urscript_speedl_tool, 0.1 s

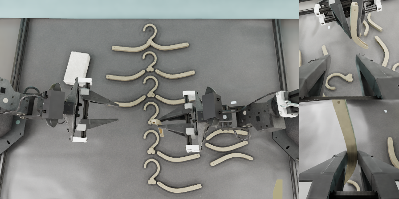R 30 687 137, -98 20 -2, 0 8 100, 10. L -89 641 155, 98 20 -2, -6 17 -98, 29. Camera 818, 0 96 28, 100 0 0

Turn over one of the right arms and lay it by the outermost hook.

speedl(in_tool([0.023, 0.021, 0.049, -0.03, 0.33, -0.07]), a=5) # right
rq_move(255) # right
speedl(in_tool([0.004, 0.000, 0.116, 0.05, 0.23, 0.07]), a=5) # left
rq_move(137) # left
